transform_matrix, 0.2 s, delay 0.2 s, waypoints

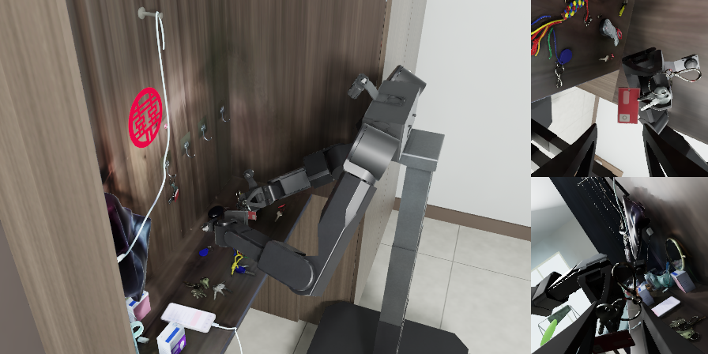R 423 98 217, 17 93 33, 84 4 -55, 40. L 389 162 201, 2 -91 -41, 22 -40 89, 45. Camera -212 1463 1355, 31 -76 -56, -93 -38 0
right matrix: 0.521 0.837 0.168 0.423 -0.369 0.043 0.929 0.098 0.770 -0.546 0.331 0.217; gripper: 0.040
left matrix: 0.976 0.216 0.018 0.389 0.105 -0.397 -0.912 0.162 -0.189 0.892 -0.410 0.201; gripper: 0.045

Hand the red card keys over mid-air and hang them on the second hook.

right matrix: 0.418 0.852 0.316 0.441 -0.368 -0.159 0.916 0.094 0.831 -0.499 0.247 0.227; gripper: 0.000
left matrix: 0.948 0.274 0.165 0.417 0.302 -0.593 -0.746 0.185 -0.106 0.757 -0.645 0.186; gripper: 0.046
